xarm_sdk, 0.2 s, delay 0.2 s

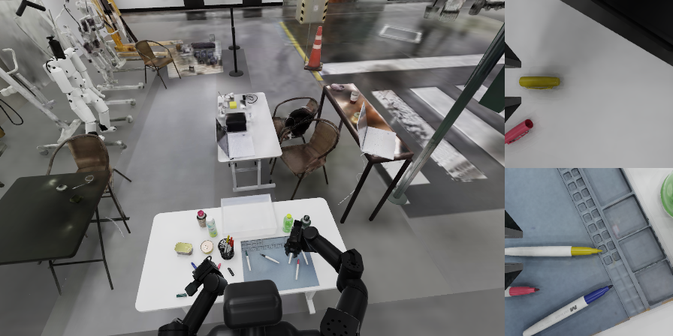R 490 -231 59, 0 1 -100, -36 -93 -1, 25. L 378 177 63, 16 -20 -97, 78 62 0, 29. Camera -85 -9 1349, 70 -2 -71, -4 -100 -2
right.set_servo_cartesian([489.7, -231.0, 59.5, -179.7, 0.1, -21.1])
right.set_gripper_position(196)
left.set_servo_cartesian([378.1, 176.7, 63.1, 179.8, 15.0, 128.5])
left.set_gripper_position(228)

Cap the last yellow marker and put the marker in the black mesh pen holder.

right.set_servo_cartesian([495.9, -234.4, 40.2, -179.7, 0.0, -21.1])
right.set_gripper_position(203)
left.set_servo_cartesian([376.6, 176.1, 42.6, 180.3, 14.8, 129.3])
left.set_gripper_position(229)
